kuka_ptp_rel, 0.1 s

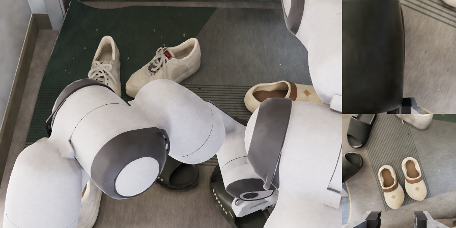R joints 1 4 -19 -104 1 107 -43, 555 -383 410, -1 1 -100, 94 -34 -1, 36. L joints -30 29 -30 -125 28 149 -57, 260 -279 94, 0 -1 -100, 37 -93 1, 5. Camera -170 -31 1133, 57 0 -82, 0 -100 0

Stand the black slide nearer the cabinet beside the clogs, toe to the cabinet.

R: GRIP(38.0)
L: PTP_REL {A1 0.00, A2 -0.08, A3 0.00, A4 -0.05, A5 -0.02, A6 0.01, A7 0.03}
L: GRIP(0.0)
